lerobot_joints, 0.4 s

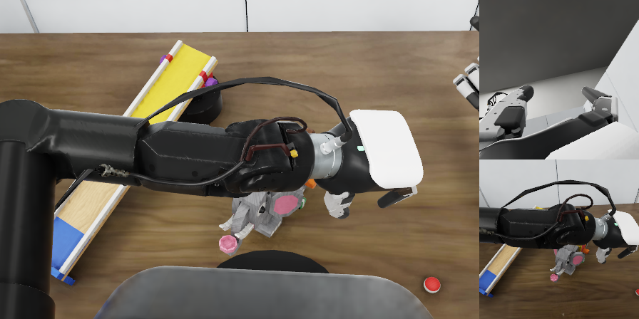R joints -24 -40 23 11 89 3 10, 524 -270 259, 20 60 78, 97 -3 -23, 69, tips -5 95 187, -5 182 181, -14 122 115, -33 124 111, -52 127 109. L joints -71 20 -71 -15 17 22 -34, 355 -117 163, -2 3 -100, 24 -97 -3, 38, tips 10 113 182, 8 170 177, 17 123 114, 36 124 110, 55 127 108. Camera -5 -6 864, 52 5 -85, 0 -100 -6
{"right_j1.pos": -24.4, "right_j2.pos": -40.4, "right_j3.pos": 22.8, "right_j4.pos": 11.0, "right_j5.pos": 89.4, "right_j6.pos": 2.9, "right_j7.pos": 9.7, "right_grip.pos": 66, "right_thumb_x.pos": -5.4, "right_thumb_y.pos": 94.6, "right_thumb_z.pos": 187.3, "right_index_x.pos": -4.6, "right_index_y.pos": 182.1, "right_index_z.pos": 181.5, "right_middle_x.pos": -14.1, "right_middle_y.pos": 122.2, "right_middle_z.pos": 114.7, "right_ring_x.pos": -33.3, "right_ring_y.pos": 124.1, "right_ring_z.pos": 111.3, "right_little_x.pos": -52.2, "right_little_y.pos": 127.4, "right_little_z.pos": 108.8, "left_j1.pos": -70.8, "left_j2.pos": 19.6, "left_j3.pos": -70.9, "left_j4.pos": -15.5, "left_j5.pos": 17.2, "left_j6.pos": 21.8, "left_j7.pos": -34.3, "left_grip.pos": 36, "left_thumb_x.pos": 9.6, "left_thumb_y.pos": 112.8, "left_thumb_z.pos": 181.8, "left_index_x.pos": 7.7, "left_index_y.pos": 169.9, "left_index_z.pos": 177.4, "left_middle_x.pos": 17.2, "left_middle_y.pos": 123.4, "left_middle_z.pos": 114.3, "left_ring_x.pos": 35.6, "left_ring_y.pos": 123.9, "left_ring_z.pos": 110.3, "left_little_x.pos": 54.9, "left_little_y.pos": 127.1, "left_little_z.pos": 107.5}

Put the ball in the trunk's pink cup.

{"right_j1.pos": -24.7, "right_j2.pos": -40.5, "right_j3.pos": 22.8, "right_j4.pos": 11.2, "right_j5.pos": 89.5, "right_j6.pos": 3.1, "right_j7.pos": 9.8, "right_grip.pos": 72, "right_thumb_x.pos": -5.4, "right_thumb_y.pos": 95.1, "right_thumb_z.pos": 187.2, "right_index_x.pos": -4.6, "right_index_y.pos": 181.9, "right_index_z.pos": 181.5, "right_middle_x.pos": -14.1, "right_middle_y.pos": 122.2, "right_middle_z.pos": 114.7, "right_ring_x.pos": -33.3, "right_ring_y.pos": 124.1, "right_ring_z.pos": 111.3, "right_little_x.pos": -52.2, "right_little_y.pos": 127.4, "right_little_z.pos": 108.8, "left_j1.pos": -65.7, "left_j2.pos": 10.4, "left_j3.pos": -69.5, "left_j4.pos": -11.0, "left_j5.pos": 24.5, "left_j6.pos": 22.4, "left_j7.pos": -36.2, "left_grip.pos": 44, "left_thumb_x.pos": 9.6, "left_thumb_y.pos": 113.6, "left_thumb_z.pos": 181.6, "left_index_x.pos": 7.7, "left_index_y.pos": 169.3, "left_index_z.pos": 177.3, "left_middle_x.pos": 17.1, "left_middle_y.pos": 123.4, "left_middle_z.pos": 114.3, "left_ring_x.pos": 35.6, "left_ring_y.pos": 123.9, "left_ring_z.pos": 110.3, "left_little_x.pos": 54.9, "left_little_y.pos": 127.1, "left_little_z.pos": 107.5}
